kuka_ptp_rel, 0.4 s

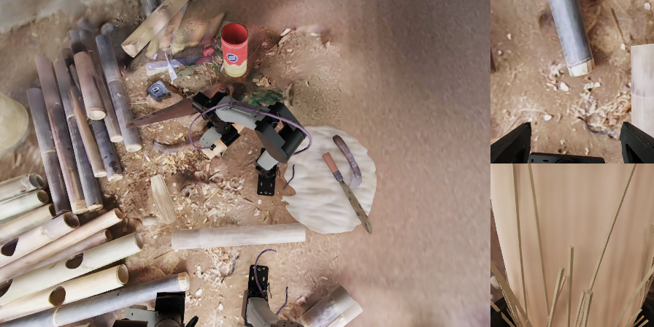R joints -31 82 50 -59 0 -81, 188 -344 78, -1 1 -100, 77 -64 -1, 69. L joints -2 75 86 -86 -2 -6, 241 228 261, 25 2 -97, 8 -100 0, 61. Camera 68 -5 940, 3 -26 -96, -99 -11 0

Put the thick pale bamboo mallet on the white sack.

R: PTP_REL {A1 -1.10, A2 -0.36, A3 7.74, A4 -8.44, A5 -0.13, A6 -0.86}
R: GRIP(41.1)
L: GRIP(62.1)
